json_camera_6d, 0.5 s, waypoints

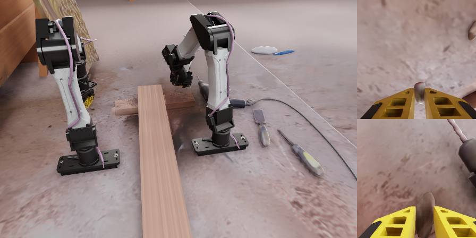R 29 -165 1218, 21 28 94, 96 13 -25, 17. L -378 -55 1033, -5 80 60, 41 -53 74, 9. Camera 632, 0 -82 -58
{"right": {"position": [0.029, -0.165, 1.218], "rotation": [0.193, -0.952, 0.237, 0.959, 0.133, -0.249], "gripper": 0.017}, "left": {"position": [-0.378, -0.055, 1.033], "rotation": [-0.909, -0.281, 0.306, 0.413, -0.529, 0.741], "gripper": 0.009}}

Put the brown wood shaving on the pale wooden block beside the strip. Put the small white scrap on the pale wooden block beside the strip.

{"right": {"position": [0.008, -0.159, 1.182], "rotation": [-0.072, -0.970, 0.231, 0.993, -0.049, 0.103], "gripper": 0.013}, "left": {"position": [-0.315, -0.079, 1.062], "rotation": [-0.777, -0.395, 0.489, 0.628, -0.452, 0.634], "gripper": 0.005}}
